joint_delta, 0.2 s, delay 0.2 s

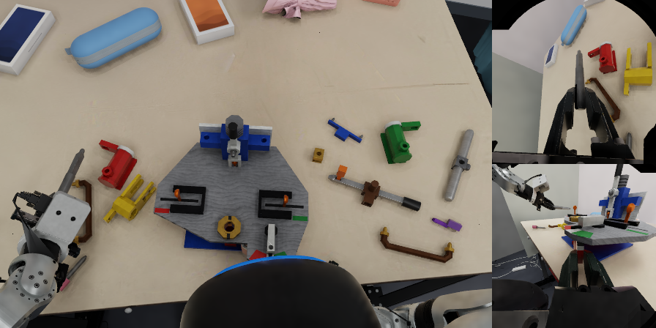R joints -31 -57 103 4 22 -61 -35, 189 -49 40, 64 77 -1, 77 -64 2, 9. L joints -34 100 -65 -19 -54 0 26, 315 286 102, 90 4 -43, -27 -72 -64, 15. Camera 37 23 696, 46 -5 -89, -11 -99 0

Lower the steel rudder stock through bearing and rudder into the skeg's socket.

R500500500500500500500491 L458553524430645571410485
